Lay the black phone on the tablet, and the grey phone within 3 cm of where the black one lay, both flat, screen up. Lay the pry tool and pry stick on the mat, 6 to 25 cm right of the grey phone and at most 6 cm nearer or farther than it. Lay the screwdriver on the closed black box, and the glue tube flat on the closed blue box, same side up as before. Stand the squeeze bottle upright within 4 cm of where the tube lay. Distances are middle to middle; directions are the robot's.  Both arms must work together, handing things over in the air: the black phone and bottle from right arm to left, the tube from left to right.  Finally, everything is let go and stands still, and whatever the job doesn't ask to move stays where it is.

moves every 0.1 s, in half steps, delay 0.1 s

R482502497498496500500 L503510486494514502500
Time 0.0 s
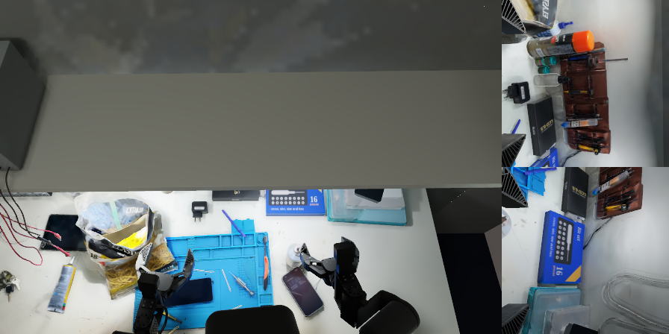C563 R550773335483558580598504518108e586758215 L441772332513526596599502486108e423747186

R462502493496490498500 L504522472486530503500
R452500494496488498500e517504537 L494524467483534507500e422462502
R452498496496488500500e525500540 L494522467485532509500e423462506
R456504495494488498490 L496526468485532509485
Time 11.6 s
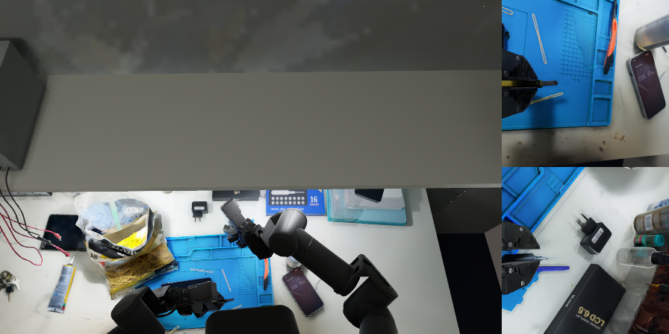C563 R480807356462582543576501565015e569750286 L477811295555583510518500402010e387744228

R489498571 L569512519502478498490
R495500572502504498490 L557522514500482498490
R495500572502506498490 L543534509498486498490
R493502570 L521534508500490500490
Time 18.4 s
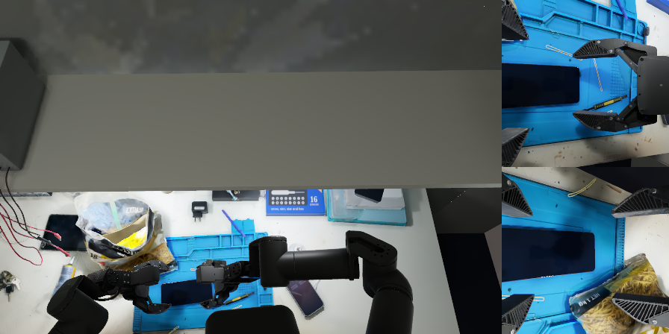C563 R455814305436577491486500599093e574733300 L439801302557582507513500401099e377727218

R481548481498502500500
R491540487
R498522498500502500464
R500510496500500500464
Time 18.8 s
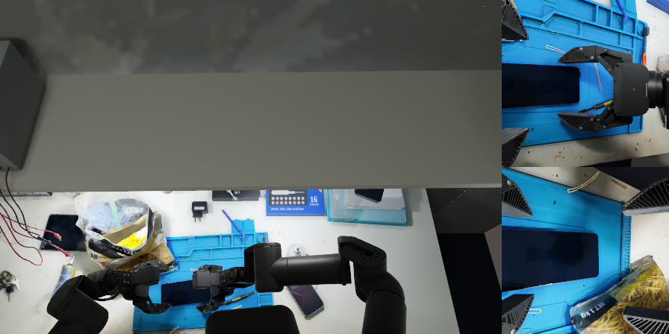C563 R452821303436577492487500599090e571737298 L439801302557582507513500401099e377727218

R500502498500500500471
R500502498500500500484
R500500498500500500484
R500500498500500500484
R500480500
R500460500
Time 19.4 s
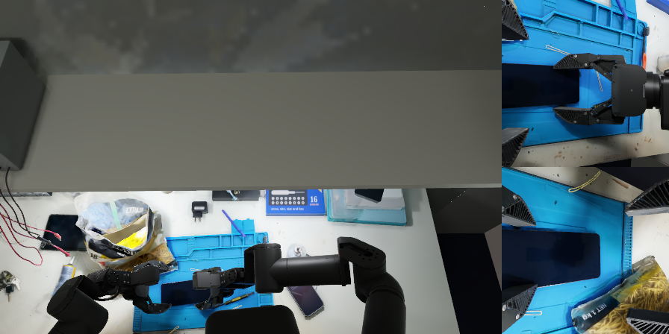C563 R453822302436577492487500599073e571737298 L439801302557582507513500401099e377727218

R497430510
R497414518
R497406518
R497406514e511478511
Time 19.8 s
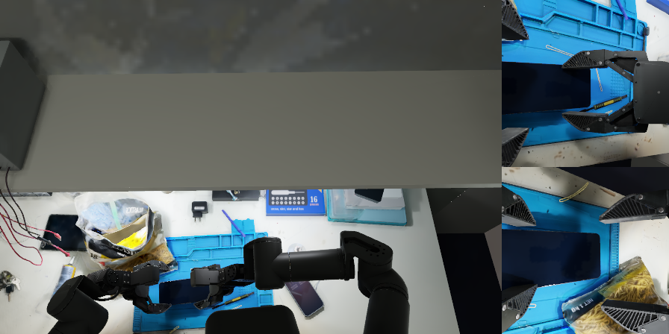C563 R453809302437577491487501599073e572733300 L439801302557582507513500401099e377727218

R495442510e506492502
R494474506
hold
hold
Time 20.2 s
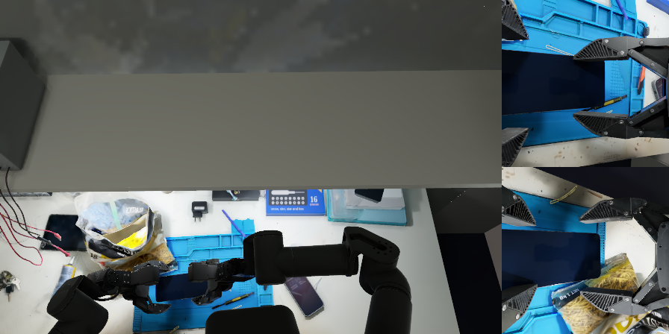C563 R453800304436577492487500599073e573731302 L439801302557582507513500401099e377727218

R498496500
R498496500
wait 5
L500500500500500500460
L500500500500500500460
L500500500500500500463
L500500498500500500480
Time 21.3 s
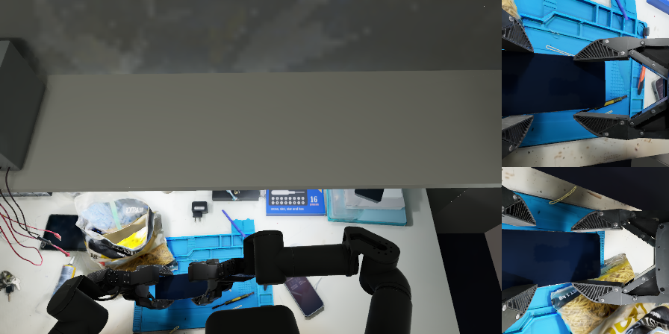C563 R453800304436577492487500599073e574731302 L439801302557582508513500401075e377727218

L500500498500502500483
L500500498500502500483
L500502498500500500483
hold
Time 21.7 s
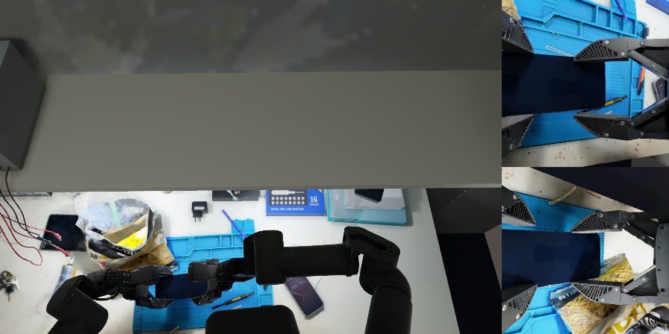C563 R453800304436577492487500599074e574731302 L439801302557582508513500401074e377726218

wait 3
R500500500500500500524
R500500500500500500524
R502500500500500500520
R502502498500500500508
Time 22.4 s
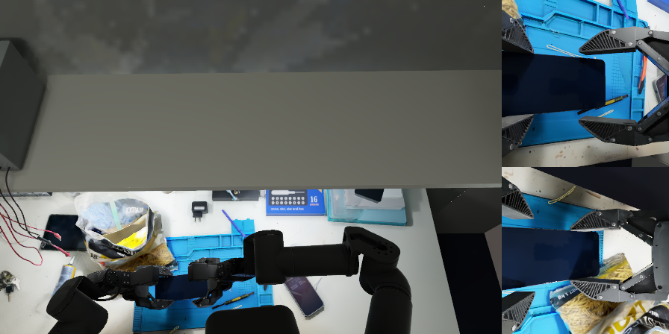C563 R452800304436576492487500599092e574731302 L439801302557582507513500401074e377726218

hold
R502504498
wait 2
R514488501 L474496494500498500490
R526476502 L447494486500496500490
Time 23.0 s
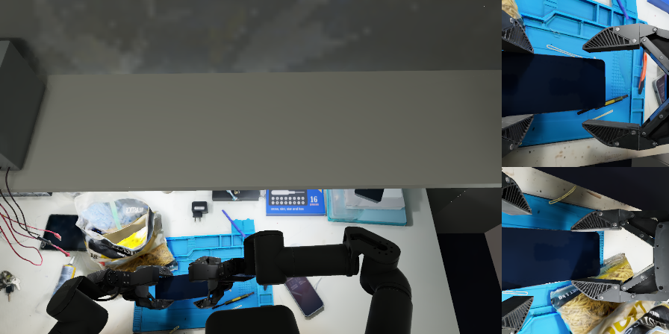C563 R453800304436576492487500599096e575730301 L438801301557582507513500401074e377726217

R534472507500504500500 L427494482500490500490
R538474507500508500500 L425494480500488500490
R540482505500510500500 L425494478500488500490
R542488503500510500500 L427492478500490500490
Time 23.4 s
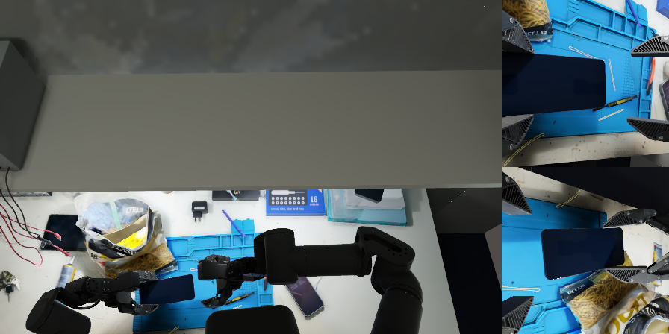C563 R460795304436576494491500600096e581728300 L426799298557581511518500402074e380725208

R544496499500512500500 L427492478500490502490
R544500499500514500500 L429490479502488500490
R544506495498516500500 L429490479502488500490
R542508497498516500500 L428492476500488500490
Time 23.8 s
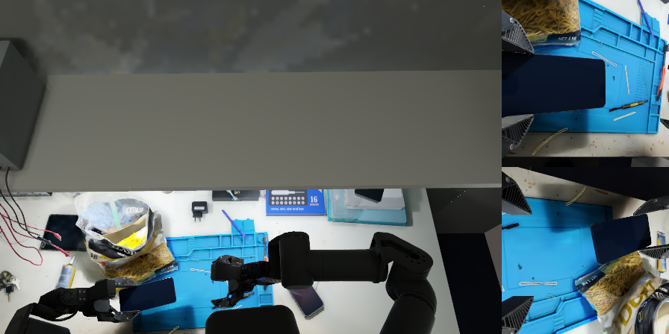C563 R469794305436576501500500600096e590728296 L413797293557581515525501403074e384724200

R542512495498516500500 L427490478500488500490
R542512497500516500500e539516459 L427490480500486500490
R542512495500516500500e537516457 L427492484500486500490
R542512495498518502500 L427492486500488500490
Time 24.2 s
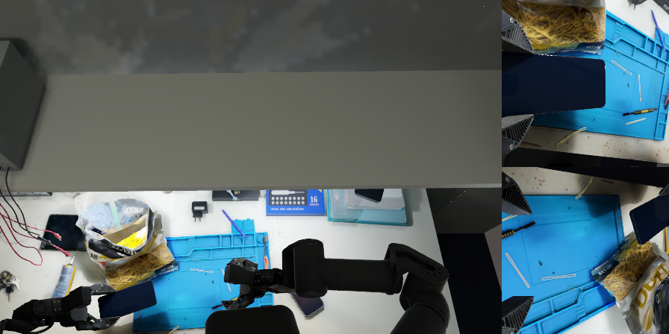C563 R478796305436577508512499599096e598730289 L399796289556581520533500406074e386724196

R543514493498518502500 L427494488500486500490
R544514495498518500500 L427494490500486502490
R543514493498516500500 L426494494500486502490
R542514495500516500500 L426494498502486500490
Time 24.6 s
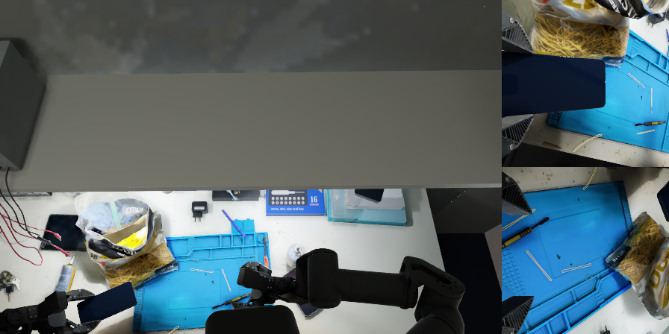C563 R487799304437576516525500597096e605730281 L385795286553581524542500409074e386724195

R542516495500516500500 L423496504502484500490
R543516493498516500500 L423498506500484502490
R545516493498518498500 L425498510500484502490
R545516493498518500500 L427498514502484500490
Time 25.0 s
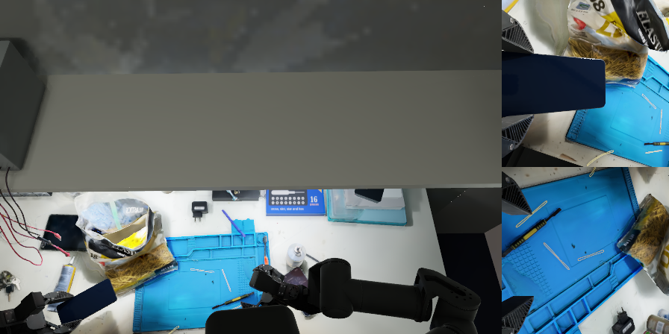C563 R495801305440576524537499593096e611729274 L370796286550581530552500414074e385724198

R541514493498516500500 L428500519502484502490
R545516493498516498500 L430504521500484502490
R543514491498518500500 L436508527498484500490
R545516491498518500500e523490458 L441512536498482500490
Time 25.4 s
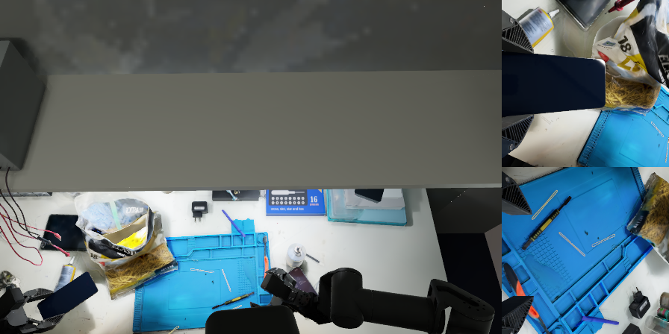C563 R504803304443576532548499588096e616726267 L356796290545582536561501421074e381724204

R545518489498516500500 L448514546500480502490
R543516493500518500500 L456518553500480500490
R543514493498516500500 L468518558498482500490
R539514491498514500500 L471518562498482502490
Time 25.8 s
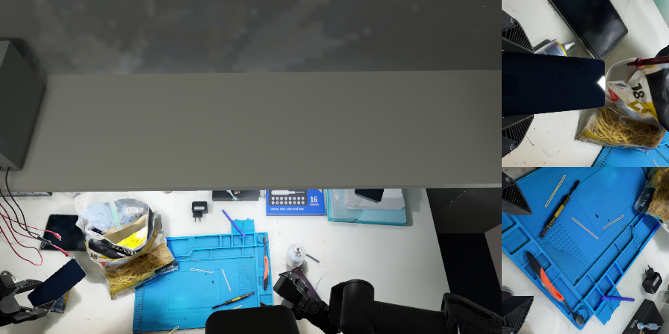C563 R513806304448576538559500581096e621723260 L345800299539582541572500431074e378725213

R538514495500514498500 L479518565500484500490
R535514491498514500500 L485520567500484500490
R533512492498514500500 L489520567498484500490
R533512494498512498500 L493518570498484500490
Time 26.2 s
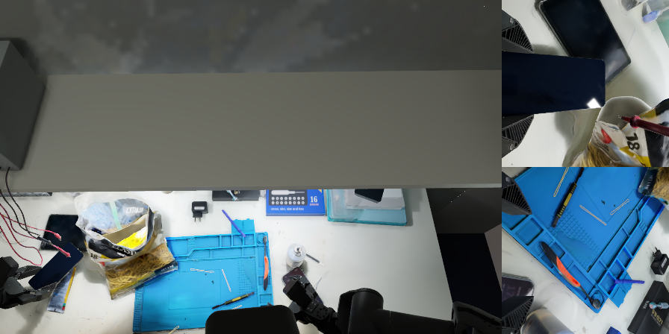C563 R520808303452576544567500574096e623720255 L341804312533583545580500440074e375726222

R528512496498510498500 L495516566500486500490
R528512496498510500500 L499514562500488500490
R526512496498510500500 L500514554500488500490
R526512496500508498500 L500510550500490502490
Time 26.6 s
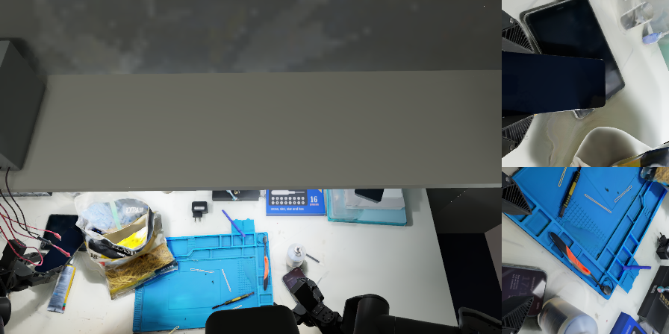C563 R525809303455576547572500569096e625718253 L340808325528583548586500449074e375728231

R522508496500508498500 L501508544500492500490
R522510496498508500500 L501510540500494500490
R518508497498508500500 L499510534500494500490
R518510495498506498500 L502508530500494500490
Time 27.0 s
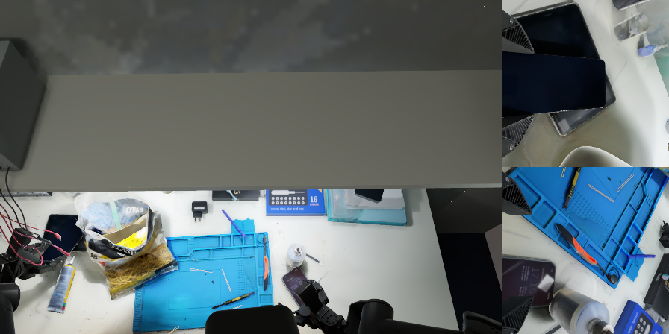C563 R529810302458576549576500565096e625716251 L340810333525583549589500454074e376730238

R524510496500510500500 L502508532500492500490
R532512496500512500500 L503508534498492500490
R533514492498510498500 L502506530
R526510496498508498500 L500504526500496502490
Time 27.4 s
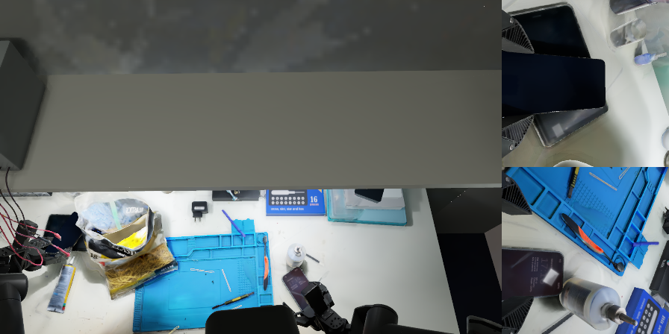C563 R533812302461576552580500560096e626715250 L341812339523584550591499459074e377732243

R520508498498508500500 L500504520
R516508497500506500500 L503504516500496500490
R514508495500504498500 L499504514
R516508495498506498500 L499504512
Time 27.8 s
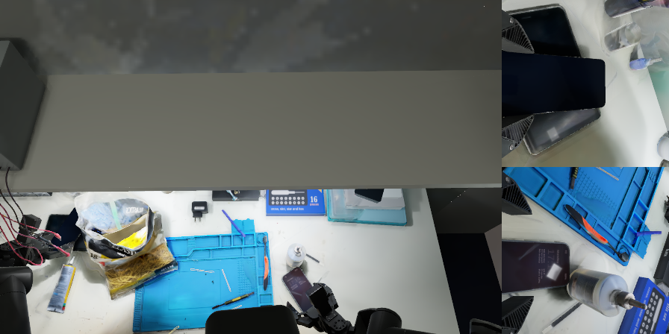C563 R537813302464576554583500556096e627714249 L341813343521584550592500461074e378733247

R514506499 L499504512500498500490
R514506499500504500500 L501502512
R510504499 L500502506
R506506496
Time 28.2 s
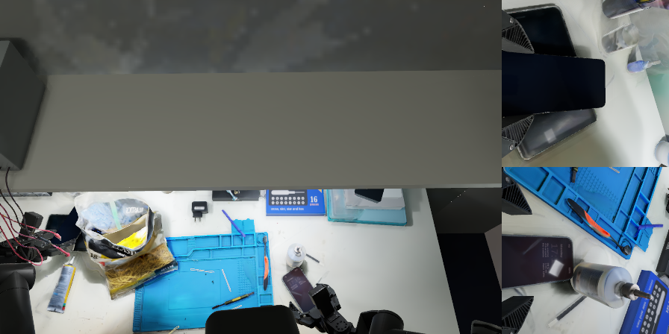C563 R539813302466576555585500553096e627713248 L342814346521584551593500462074e379734249

R504504498
R502502498
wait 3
R499526508 L496518500500498502490
R495548518498498500500 L494534498
R491546515 L502534496
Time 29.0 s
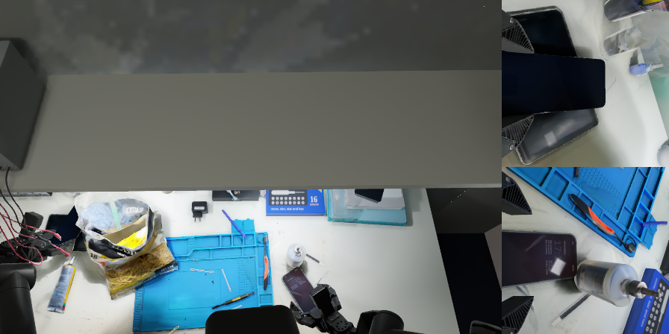C563 R540815302466577555585500553096e627714248 L341815346520584551593501463074e379734250

R493532514 L500524500
R495514508502500500461 L500510502500498500523
R496504504500500500461 L502504500500498500523
R498500500500500500468 L502500500500500500520
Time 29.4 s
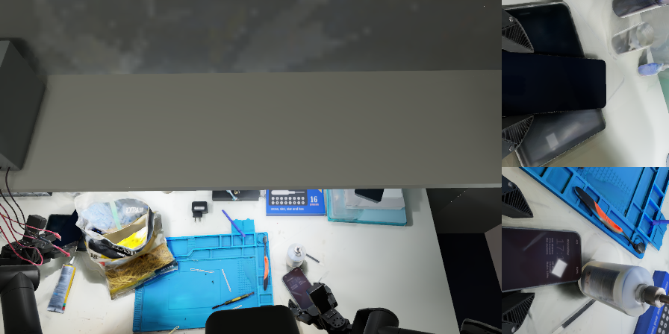C563 R539823304466577554584500554082e625720250 L341820346519584551593501464082e381736252

R500502502500500500484 L500500500500500498508
R500500502500500500484
R500500502500500500484
hold
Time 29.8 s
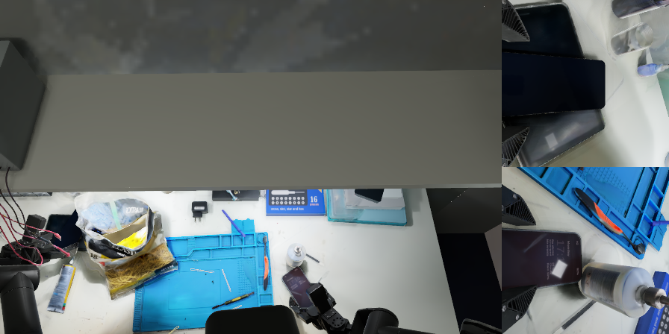C563 R539823304466577554584500554075e625720250 L340820346519584551593500464096e381736253

hold
R500480500 L499476488
R502458500 L496450476
R500432500 L489444465502496502495
R500422502 L493458457502494502495
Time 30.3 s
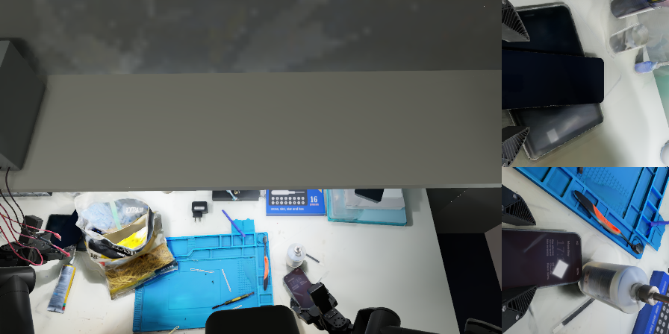C563 R539818303466578553584500554075e626716249 L341814343520584551593500464096e379733246

R498440502 L497476462
R498468504 L497484456502494500493
R498488502 L500488444506490498495
R498494504 L503496432504488498492
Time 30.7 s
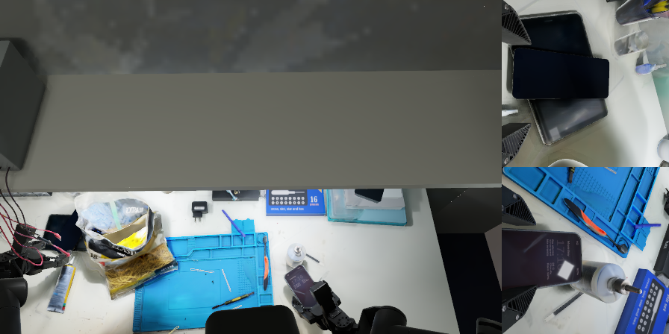C563 R540810303466578553584500554075e628710248 L341810334517583553595500468090e377731234

R496494504 L503498430502488498494
R496494504 L503496440504490498493
R496494504 L502496448504490500495
R498494502 L502496454504492500500
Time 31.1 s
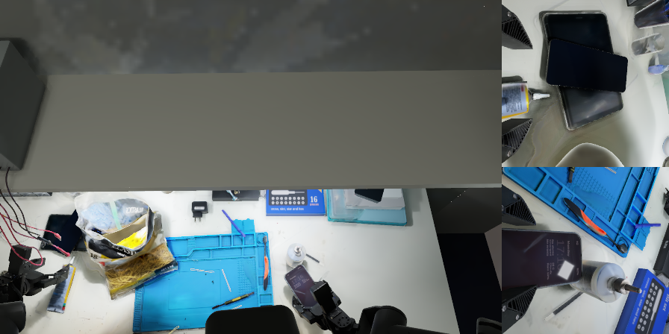C563 R540809303466578553584500554075e628710248 L342810323515582556597500474082e379733220

R498496502 L503494460504494500500
L501494466502494500500
L500494470502494500500
L501494466504492500500
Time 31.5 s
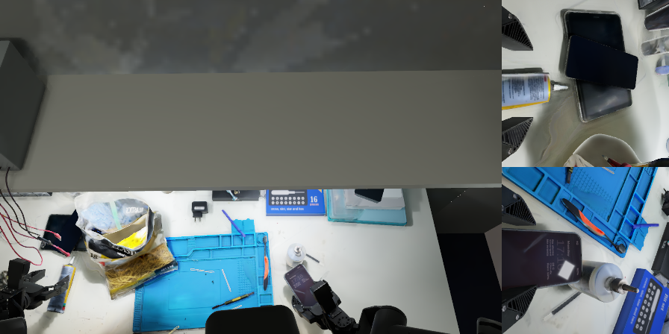C563 R540809303466577554584500554075e628709248 L344810313513581558598500479080e384734210

L503496462502492500500
L503498466502494500500
L500494476502494502500
L498496478
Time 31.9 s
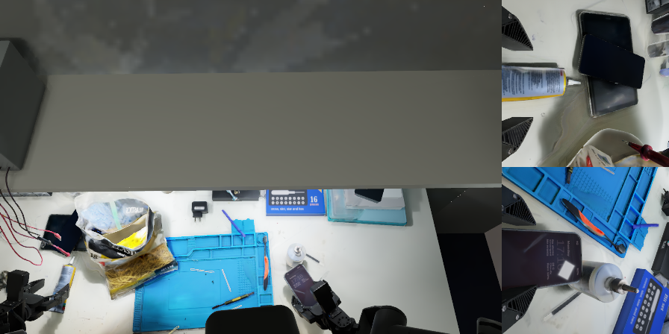C563 R539809303466577554584500554075e628709248 L345810307511580559599499483080e388735204

L497494484
L497494486502496500500
L499494490
L499496490
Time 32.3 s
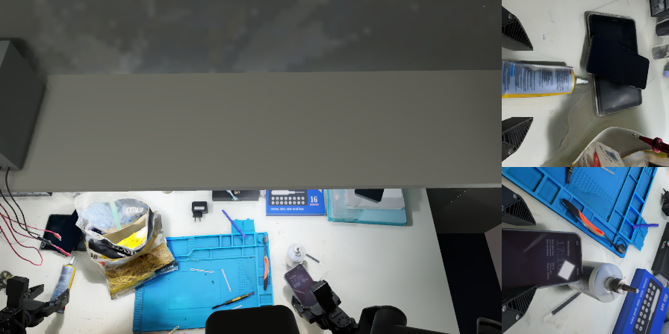C563 R539809303466577554584500554075e628709248 L346810303509580560599500485080e390735200

L499494490502498502500
L497494490
L496494496
L494494500
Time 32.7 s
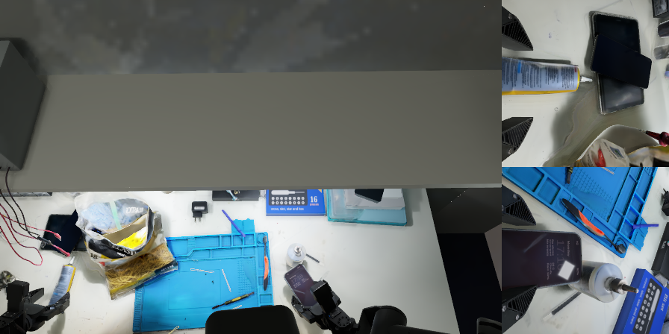C563 R539809303466577554584500554075e628709248 L347810301508579560599500486080e392735198

L494494502
L494494502
L494494502
L494496502
L496498502
hold
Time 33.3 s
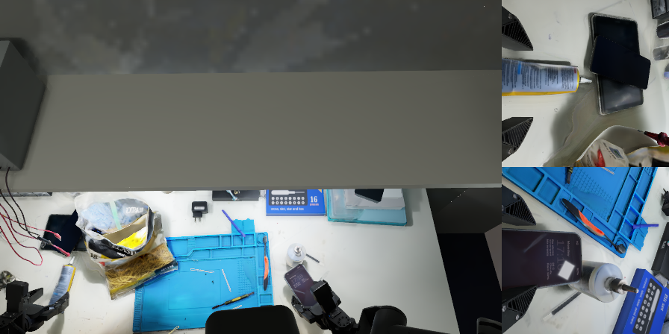C563 R539809303466577554584500554075e628710248 L346810301508579560599501487080e392735199

hold
R473500492500488500490 L491518507502500498500
R445500484500478500490 L485540513502504498500
R429498483500476502490 L495552510
R431498485502476502490 L501550508
R431498487502474502490 L504540506
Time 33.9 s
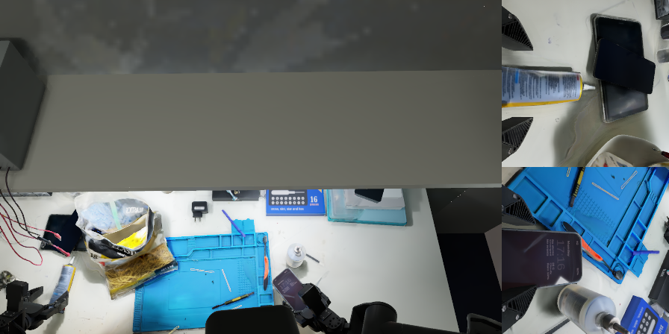C563 R529809300459577548576500565075e626715251 L343816303509578561599501485080e390737202

R431498487500474502490 L506532502
R429496491500474502490 L506518502500502500460
R429496491500474502490 L506508500500502500460
R430498493502476500490 L506504498498500498463
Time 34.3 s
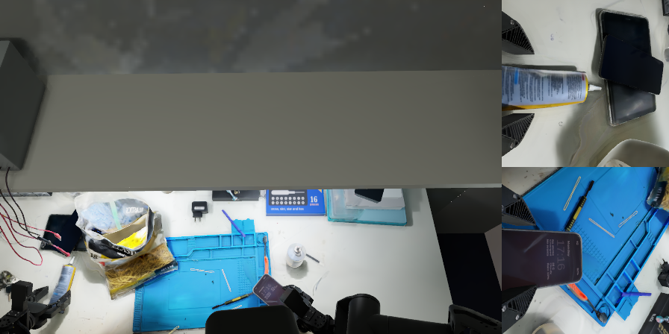C563 R517809297451577540564500577075e623722255 L343820303509578562599501485072e390739204

R430500495502476500490 L506506498498500498481
R428500497500474502490 L504506498498500498483
R430500499500476500490e458546531 L504506498500500498483
R431500505500476500490e453546533 L506506498500500500483
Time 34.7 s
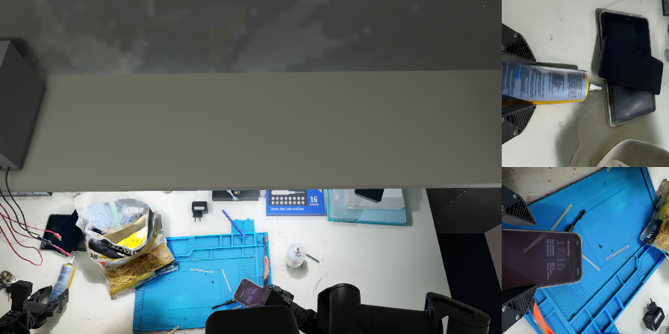C563 R501809295444577529546500589075e615731264 L343820304509578562599501485052e390739205

R427498504500476502490 L506504498
R433502509500476502490 L508488495498502498490
R431502511500476502490 L509470489
R433506511500478500490 L507446483500508502490
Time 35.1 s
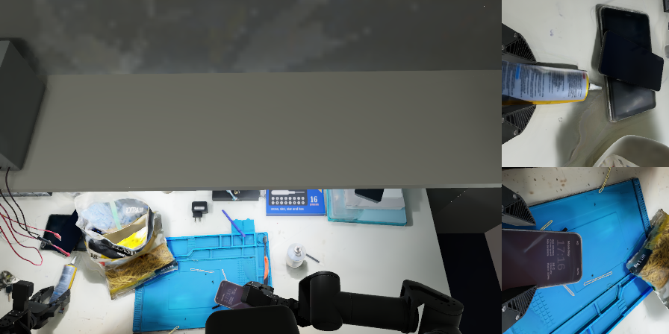C563 R487809296439577519529500596075e605739271 L345820303510579560599499484052e390738203

R431506509500478500490 L509426483504512502490
R460504505500486500490 L501452488502506502490
R461506507502486500490 L503454484502506502490
R449512506500480498490 L514438477502512502490
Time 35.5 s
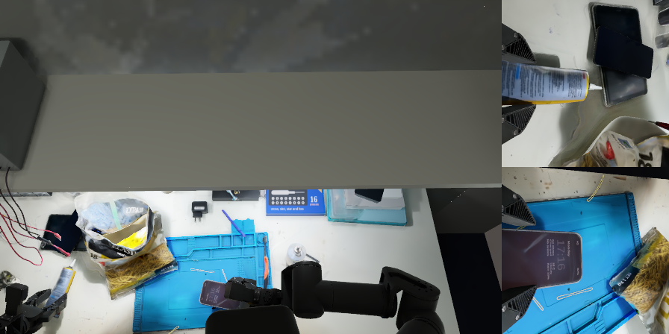C563 R476810298437577511516500599075e595742280 L348811299515579559598499478052e390733198

R460506503500486500490 L503450484504508504490
R463504507500488500490 L496476498
R458512505498484498490 L496490504
R449506508500482500490e452506526 L494490506
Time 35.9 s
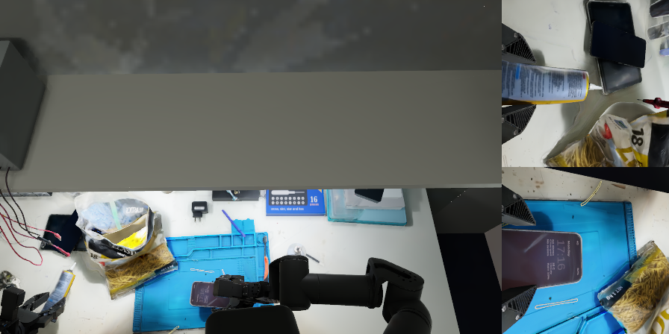C563 R467812298436577503505500600075e588742286 L350805295517579559597499474052e391730194

R453506506500484500490e456504521 L494490506
R460508505500488500490 L494490506
R463506505500488500490 L496492504
R472508504500488500490 L498494504
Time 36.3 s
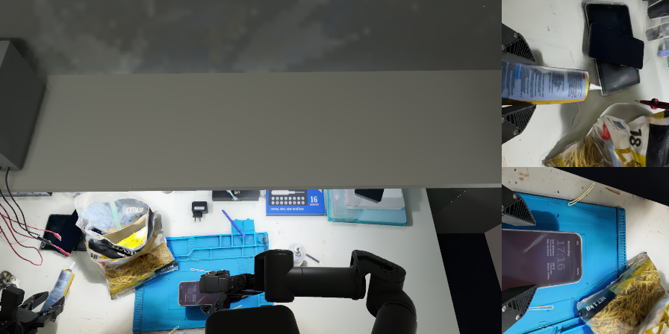C563 R459812300436577497495499600075e579743290 L349804296516579559597500474052e391730194

R474506504500490500490 L498498502
R470508504498490500490
R466508503500488500490
R469508506500490498490
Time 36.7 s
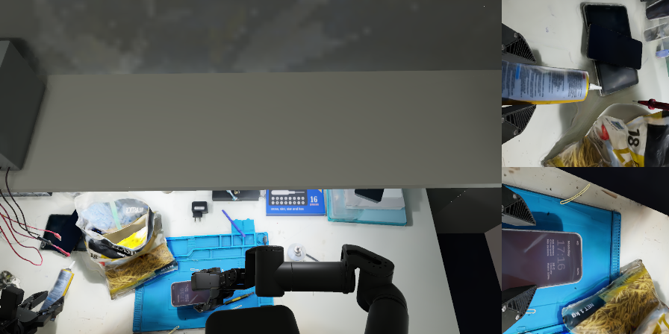C563 R452814301436576491486500599075e573742294 L349804296516579560597500474052e391730194

R478506502500492498490
R482504503500492500490
R486506501498494500490
R488506503500496500490
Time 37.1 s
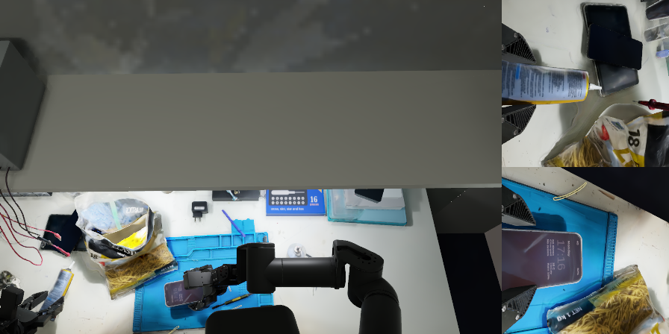C563 R447814301437577487480500598075e567741296 L349804296516579560597500474052e391730194

R488504501500496500490
R488504499498494500490
R488504501
R492504501
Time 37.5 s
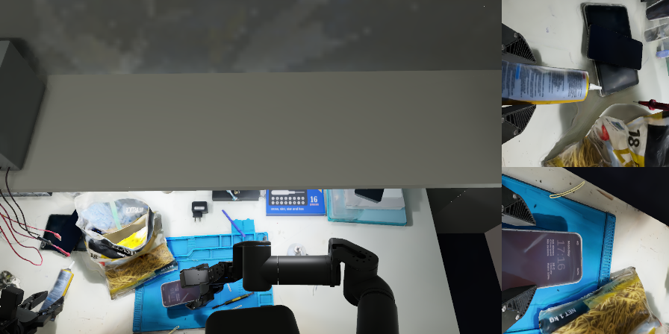C563 R445815302437577485477500597075e565740297 L349804296516579560597500474052e391730194

R498502498
hold
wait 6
R500520500 L525488490500512498490
R500536502 L550474480502524498490
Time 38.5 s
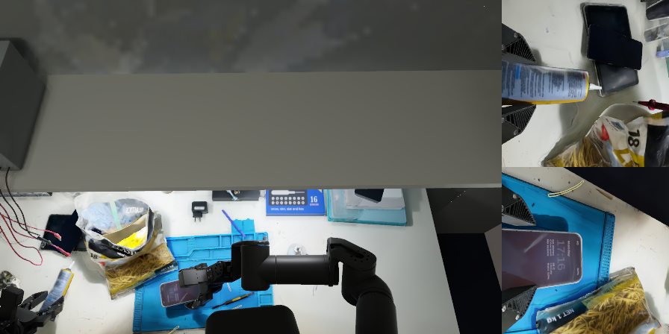C563 R444815302438577485476500597075e564740297 L349804296516579560597500474052e391730194

R502538498 L558472474502528500490
R500528494500498498490 L560476473502526500490
R498514496500498500524 L562476477502526498490
R496504496500500500524 L564476477500528498490
